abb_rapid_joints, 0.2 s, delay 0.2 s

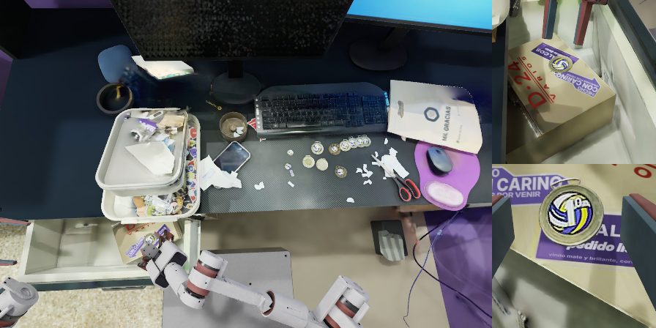R joints 122 -103 -145 -87 21 77 11, 306 209 -37, 28 54 -79, 80 -59 -13, 49. L joints -106 -73 50 -96 -93 145 72, 327 449 118, -16 -91 -39, -98 17 -1, 78. Camera 347 -52 704, 25 -4 -97, -4 -100 3
T_ROB_R: MoveAbsJ [121.9,-103.1,-144.6,-86.6,21.0,76.7,11.2], vmax, fine, tool0;
T_ROB_R: g_MoveTo 48.6;
T_ROB_L: MoveAbsJ [-106.4,-72.6,49.9,-95.5,-93.5,145.2,71.8], vmax, fine, tool0;
T_ROB_L: g_MoveTo 78.1;

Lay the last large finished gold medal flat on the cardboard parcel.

T_ROB_R: MoveAbsJ [127.3,-98.5,-142.4,-99.1,29.3,93.7,12.8], vmax, fine, tool0;
T_ROB_R: g_MoveTo 48.2;
T_ROB_L: g_MoveTo 77.5;
